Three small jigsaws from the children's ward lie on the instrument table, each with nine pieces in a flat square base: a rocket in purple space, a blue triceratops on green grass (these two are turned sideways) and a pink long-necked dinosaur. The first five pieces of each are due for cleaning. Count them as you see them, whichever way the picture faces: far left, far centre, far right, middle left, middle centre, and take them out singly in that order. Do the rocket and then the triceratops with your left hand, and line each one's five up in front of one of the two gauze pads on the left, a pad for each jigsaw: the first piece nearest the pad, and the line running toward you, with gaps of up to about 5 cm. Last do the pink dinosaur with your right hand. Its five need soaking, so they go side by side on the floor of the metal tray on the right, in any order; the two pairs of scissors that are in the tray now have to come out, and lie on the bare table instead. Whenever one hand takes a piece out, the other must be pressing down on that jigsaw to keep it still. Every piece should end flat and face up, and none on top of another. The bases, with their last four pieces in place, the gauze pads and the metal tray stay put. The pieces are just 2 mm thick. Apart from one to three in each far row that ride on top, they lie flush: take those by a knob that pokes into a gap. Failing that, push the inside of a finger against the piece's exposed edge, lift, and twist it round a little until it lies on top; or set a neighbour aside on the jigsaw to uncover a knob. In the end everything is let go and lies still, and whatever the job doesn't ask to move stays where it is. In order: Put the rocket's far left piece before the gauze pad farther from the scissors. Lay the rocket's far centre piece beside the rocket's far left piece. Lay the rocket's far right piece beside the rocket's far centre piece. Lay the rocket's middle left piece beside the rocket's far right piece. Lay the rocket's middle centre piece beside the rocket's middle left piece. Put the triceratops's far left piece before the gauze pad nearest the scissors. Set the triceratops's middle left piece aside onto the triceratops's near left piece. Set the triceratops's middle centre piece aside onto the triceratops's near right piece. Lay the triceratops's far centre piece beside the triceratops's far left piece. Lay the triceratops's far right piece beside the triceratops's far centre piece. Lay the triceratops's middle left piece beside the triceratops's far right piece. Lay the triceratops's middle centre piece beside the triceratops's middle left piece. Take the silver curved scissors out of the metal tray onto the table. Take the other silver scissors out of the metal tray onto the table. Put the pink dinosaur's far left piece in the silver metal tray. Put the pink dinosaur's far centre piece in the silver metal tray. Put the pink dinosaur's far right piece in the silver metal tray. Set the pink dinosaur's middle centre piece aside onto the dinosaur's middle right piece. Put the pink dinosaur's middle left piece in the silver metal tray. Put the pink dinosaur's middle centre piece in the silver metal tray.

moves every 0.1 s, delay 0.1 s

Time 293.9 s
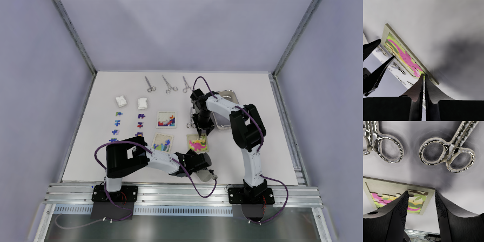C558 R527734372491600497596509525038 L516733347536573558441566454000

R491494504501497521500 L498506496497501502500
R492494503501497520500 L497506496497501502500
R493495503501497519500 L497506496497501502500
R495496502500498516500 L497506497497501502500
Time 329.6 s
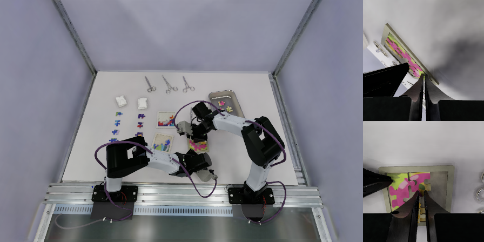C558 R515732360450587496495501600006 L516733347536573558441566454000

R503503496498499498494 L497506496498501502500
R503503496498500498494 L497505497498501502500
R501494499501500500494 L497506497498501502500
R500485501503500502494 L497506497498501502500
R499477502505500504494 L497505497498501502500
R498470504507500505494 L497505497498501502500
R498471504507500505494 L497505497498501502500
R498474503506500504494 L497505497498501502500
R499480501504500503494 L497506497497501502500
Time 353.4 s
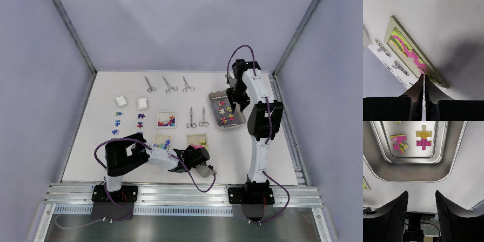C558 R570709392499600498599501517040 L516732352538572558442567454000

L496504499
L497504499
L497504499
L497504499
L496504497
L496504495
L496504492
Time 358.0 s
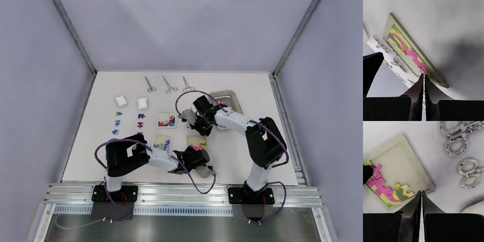C558 R524727368469594516540498592000 L515732351536571561443568454000

R495500498501497503500 L501503493497502501500
R496497500501498502500 L501502493497502501500
R498496502 L501502493497502501500
R499496501 L501503493497502501500
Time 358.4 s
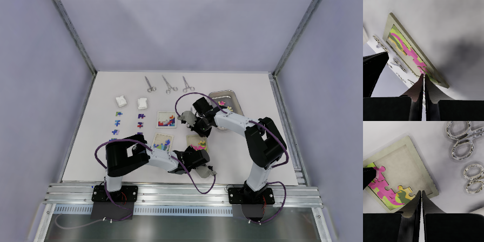C558 R523729367467593515538499592000 L515732351536571561443568454000

R500496501 L501502493497502501500
R500497501 L501503493497502501500
R500497501 L501502493497502501500
R500497501 L501502493497502501500
R500497501 L501503493497502501500
R500497501 L501503493497502501500
R500497501 L501503493497502501500
R500498501 L501503493497502501500
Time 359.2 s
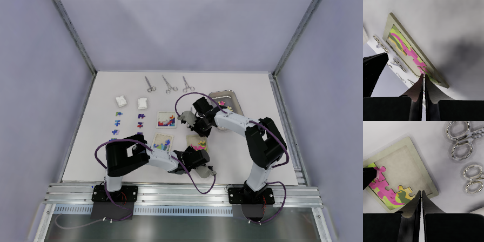C558 R523728367466593515538499593000 L515732351536571561443568454000

L501502493497502501500
L501503493497502501500
L501503493497502501500
R499499501 L501503493497502501500
R499499501 L501502493497502501500
R498503502499501499500 L501502493497502501500
R498507501497501498500 L501502493497502501500
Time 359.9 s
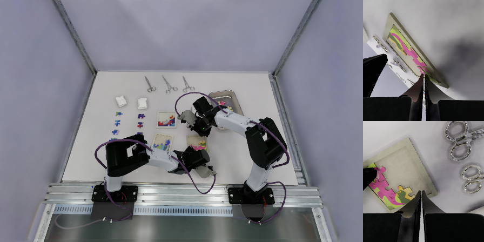C558 R522727368466593516538498593000 L515732351536571561443568454000

R500514498496501497500 L501503493497502501500
R502521496494500496500 L501502493497502501500
R505528492492501495500 L501503493497502501500
R505529492492501495500 L501503493497502501500
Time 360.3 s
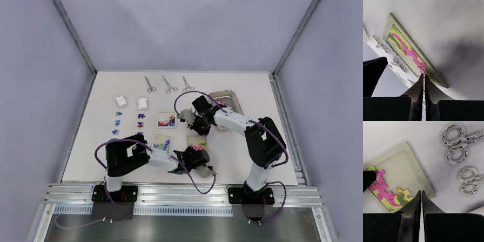C558 R522729368467593514537499593000 L515732351536571561443568454000

R505524493493501495500 L501503493497502501500
R504520493494501496500 L501503493497502501500
R504516494495501497500 L501503493497502501500
R503514495496501497500 L501503493497502501500
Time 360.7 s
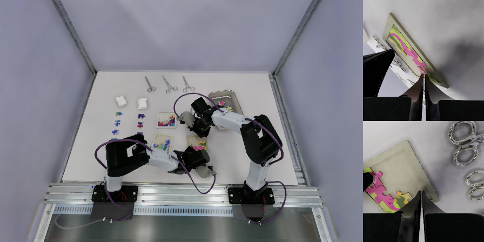C558 R522732367468594512537501593000 L515732351536571561443568454000

R503513495496501497500 L501502491497501501500
R503513495496501497500 L501503490497501501500
R503513495496501497500 L501503488497501501500
R503513495496501497500 L502502488497501501500
R503511496496501498500 L503502487497502500500
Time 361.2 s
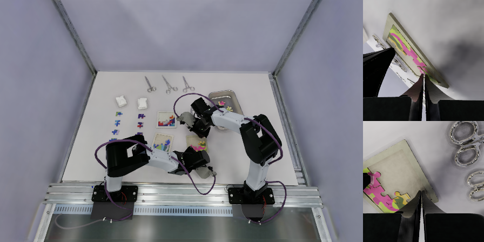C558 R522733367469595511537502593000 L514732351535571561443568454000

R503509496497501498500 L505502487497503500500
R503509496 L505502488496503500500
R503509496 L505501490497503500500
R503509496 L505501492497502499500
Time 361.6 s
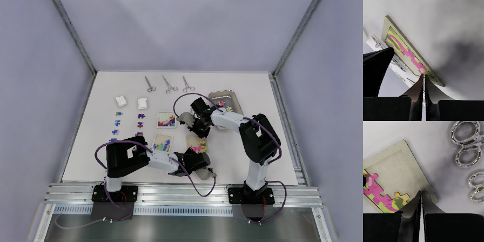C558 R522733367470595510538502593000 L514733349534571561442567454000

R503508496 L505501492497502499500
R503509496 L505501492497502499500
R503509496 L505501492497502499500
R503509496 L506501492497503499500
R503509496 L505501492497503499500
R503509496 L504497497499501499500
R503509496 L502493502501499499500
R503509496 L504489502501500497500
R503509496 L506486501500500496500
R501501499500500500500 L507483501501500495500
R499493502501500501500 L508479501501500494500
R498489503503500502500 L509474501501500493500
R497485505504500503500 L510470502502500491500
R496482506505500503500 L512466502502500489500
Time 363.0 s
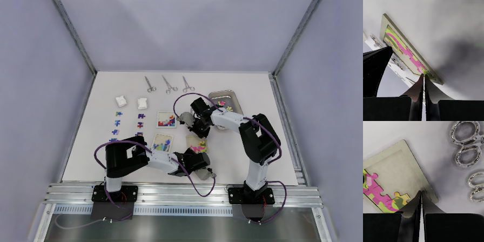C558 R522733367470595510538502593000 L513733349533572561441566453000

R496478507506500504500 L515462504503500487500
R495473508507500505500 L517459505504500486500
R495469508508500506500 L518455506505500485500
R495466508509500506500 L518451506506500484540
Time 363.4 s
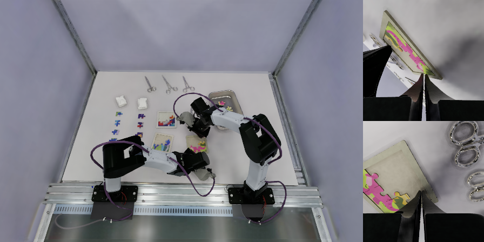C558 R522732367469594511538502593000 L513731348534573559441565452000

R495466508509500506500 L518446507507500483540
R495467507509500506500 L506444502505499486533
R496469507508500506500 L493445497503499491500
R497464506509500506540 L475450487501499499500
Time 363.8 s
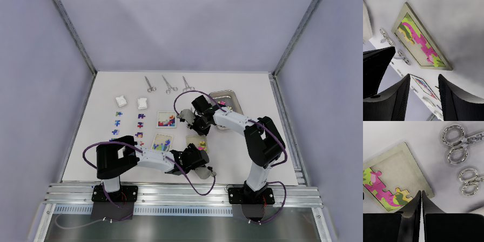C558 R521727369466593516538498593000 L513724348537571559444568452040

R498459505510499507540 L463457479499500505500
R512454493507497505533 L467464478499501505500
R525452481505494503500 L474469481500501504500
R547458469499493498500 L492473490502501498500
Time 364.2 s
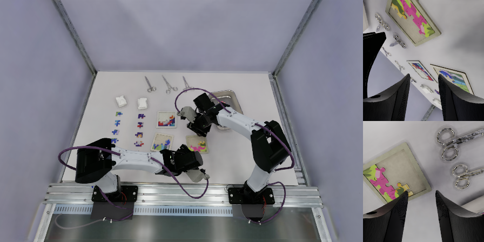C558 R522719368463591520537495593040 L502716341532576556439562451040

R565469459494492495500 L506476496503501494500
R575484459489494492500 L512477501504501491500
R576495458485496491500 L514476503505501490500
R562499467487497493500 L515476504505500489500
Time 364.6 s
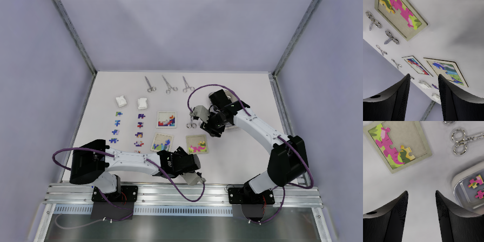C558 R538708361465592517534495594040 L499716339529579555435558450040

R551499474489499495500 L515476504505500489500
R534500485494500498500 L514476504505500489500
R522501494497502500500 L514475505505500489500
R511500497 L514476505505500490500
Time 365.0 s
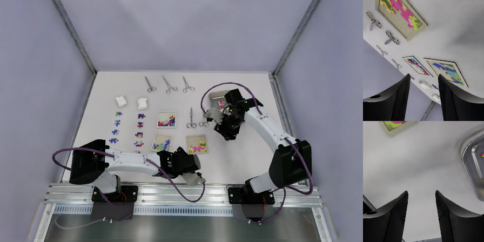C558 R553708356472596508537503593040 L499715338530578555436559451040

R506500496 L512480505504500491500
R504500496 L510486504503500494500
R503500495 L507491503502500497500
R503500495 L505495502
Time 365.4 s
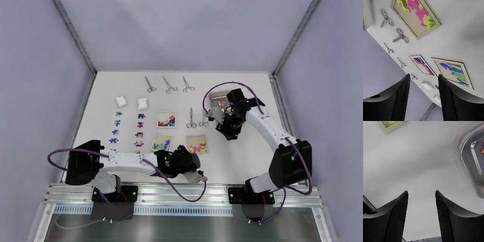C558 R554708357472596509538503593040 L501711339535574557441565452040

R503500495 L504496501
R503500496 L503498501
R502499496
R500498498
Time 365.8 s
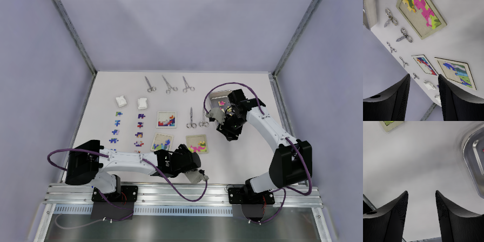C558 R554709356471595508538504593040 L503709339536573558442566453040

R500498498 L499502500
L499502500
L499502500
L499502500
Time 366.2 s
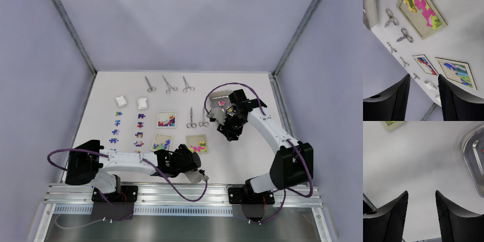C558 R554708355470595509537503593040 L503709339536573558442566453040

L499502500
hold
L500502499
L500502499
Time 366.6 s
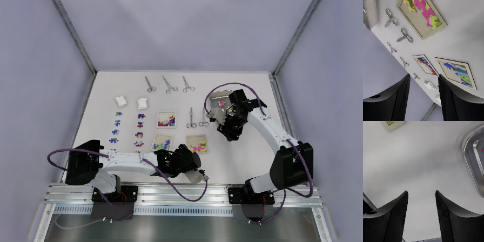C558 R554708355470595508537503593040 L503709339536573558442566453040

hold
L499502500
L499502499
L499502499
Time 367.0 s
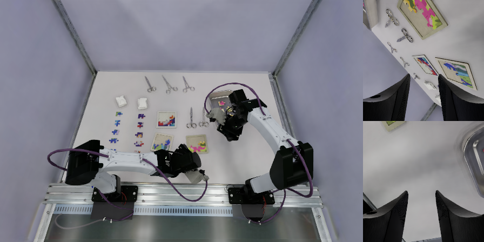C558 R554708355470595508537504593040 L503709340536573558442566453040

L499502499
hold
hold
hold
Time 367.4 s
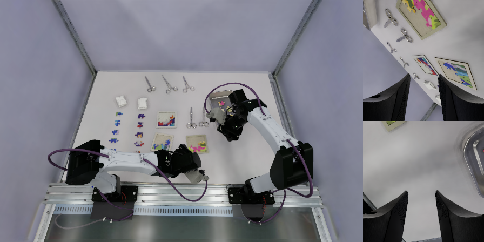C558 R554708355470595508537504593040 L503709339536573558441566453040

done
